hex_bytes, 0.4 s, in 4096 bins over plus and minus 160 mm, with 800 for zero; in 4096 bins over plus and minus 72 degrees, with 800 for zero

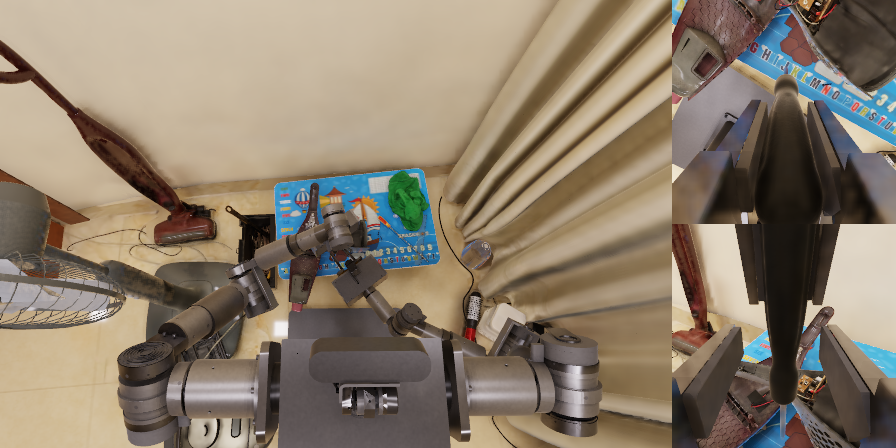R 6 1217 310, -57 20 80, 81 -2 59, 35. L -7 1191 331, 0 100 0, 82 -1 57, 18. Camera 1448, 0 95 32, 100 0 0

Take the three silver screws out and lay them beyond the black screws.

6038B656992C75265E91D8687E368F802803804FFF
